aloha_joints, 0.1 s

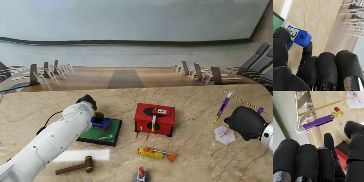R joints -125 -35 113 -120 -97 -26 -3, 419 -368 226, 33 -16 -93, -84 -50 -22, 34, tips 4 -125 190, 8 -168 190, -3 -130 114, 11 -124 105, 25 -126 96. L joints 48 -58 -33 -68 94 -7 -28, 610 272 88, 9 49 -87, 98 -20 -1, 37, tips -21 133 203, -18 170 191, -25 138 99, -4 131 97, 12 130 94. Camera 33 23 810, 70 -2 -71, -5 -100 -2
[0.835, -1.020, -0.580, -1.190, 1.640, -0.124, -0.489, 0.36, -0.021, 0.133, 0.203, -0.018, 0.170, 0.191, -0.025, 0.138, 0.099, -0.004, 0.131, 0.097, 0.012, 0.130, 0.094, -2.179, -0.607, 1.970, -2.092, -1.698, -0.452, -0.049, 0.35, 0.004, -0.125, 0.190, 0.008, -0.168, 0.190, -0.003, -0.130, 0.114, 0.011, -0.124, 0.105, 0.025, -0.126, 0.096]

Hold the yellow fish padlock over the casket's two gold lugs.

[0.857, -0.977, -0.651, -1.408, 1.527, -0.160, -0.600, 0.39, -0.021, 0.133, 0.203, -0.018, 0.170, 0.191, -0.025, 0.138, 0.099, -0.004, 0.131, 0.097, 0.012, 0.130, 0.094, -2.100, -0.717, 1.892, -2.084, -1.520, -0.429, 0.031, 0.38, 0.004, -0.125, 0.190, 0.008, -0.167, 0.190, -0.003, -0.130, 0.114, 0.011, -0.124, 0.105, 0.025, -0.126, 0.096]
